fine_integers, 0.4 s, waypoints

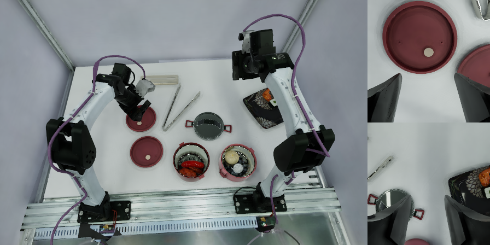R 450 -251 252, 69 9 -72, 12 -99 -1, 51. L 388 189 102, 19 -30 -93, -79 -61 3, 80. Camera -86 -7 876, 47 -2 -88, -5 -100 -1
45037,-25112,25224,-28635,-1667,-11545,5105,38779,18908,10212,26161,-12834,4627,7962

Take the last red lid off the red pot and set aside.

45065,-25098,25242,-28621,-1668,-11571,5180,39079,19149,16841,26116,-12745,5475,8033
